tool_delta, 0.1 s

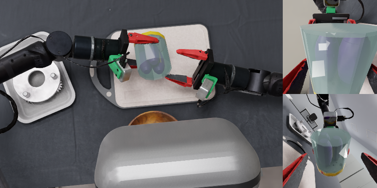R 89 891 234, -97 -19 16, 24 -85 47, 91. L 18 895 266, 96 29 1, -26 85 -46, 85. Camera 1038, 0 99 17, 100 0 0

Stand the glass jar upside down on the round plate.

R499501500500500499499 L498500496500500499475
